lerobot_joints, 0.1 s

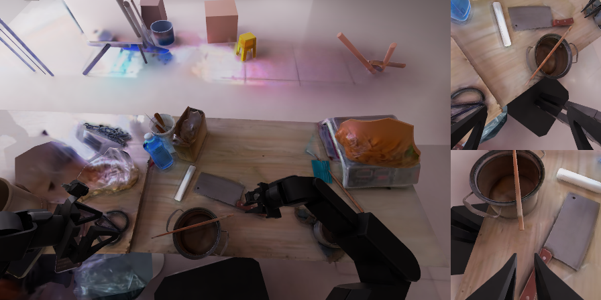R joints -43 63 37 -106 -95 51 72, 450 -224 131, 3 69 -73, 100 -9 -4, 19. L joints 99 -56 -75 117 120 19 -75, 475 147 261, 6 -53 -84, -71 -62 34, 92. Torso joints 140. Base. Camera 353 -121 745, 46 -12 -88, -24 -97 1
{"right_j1.pos": -42.9, "right_j2.pos": 63.2, "right_j3.pos": 36.5, "right_j4.pos": -106.0, "right_j5.pos": -94.8, "right_j6.pos": 50.6, "right_j7.pos": 71.7, "right_grip.pos": 19, "left_j1.pos": 98.6, "left_j2.pos": -55.8, "left_j3.pos": -75.5, "left_j4.pos": 116.5, "left_j5.pos": 120.2, "left_j6.pos": 19.3, "left_j7.pos": -75.5, "left_grip.pos": 92, "t1.pos": 140.0, "forward.pos": 0.0, "left.pos": 0.0, "turn_left.pos": 0.0}

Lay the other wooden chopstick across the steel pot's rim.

{"right_j1.pos": -43.5, "right_j2.pos": 68.1, "right_j3.pos": 38.3, "right_j4.pos": -106.7, "right_j5.pos": -94.8, "right_j6.pos": 48.0, "right_j7.pos": 72.8, "right_grip.pos": 20, "left_j1.pos": 98.6, "left_j2.pos": -55.8, "left_j3.pos": -75.5, "left_j4.pos": 116.5, "left_j5.pos": 120.2, "left_j6.pos": 19.3, "left_j7.pos": -75.5, "left_grip.pos": 91, "t1.pos": 140.0, "forward.pos": 0.0, "left.pos": 0.0, "turn_left.pos": 0.0}
